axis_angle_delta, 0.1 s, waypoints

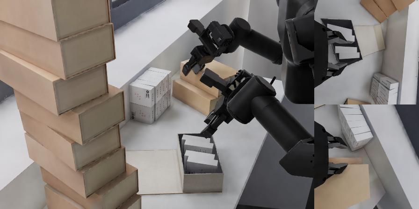R 341 -268 153, 48 -21 -85, -64 -75 -18, 50. L 256 106 136, 56 -6 -83, -10 -99 0, 65. Camera 240 1196 850, 14 -85 -50, -99 -16 0

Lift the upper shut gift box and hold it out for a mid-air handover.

right position: -0.2 -0.1 0.0; rotation: -0.42 0.17 -0.89 0.3; gripper: 5.0
left position: 0.0 0.0 0.0; rotation: -0.77 0.61 0.20 0.2; gripper: 6.6
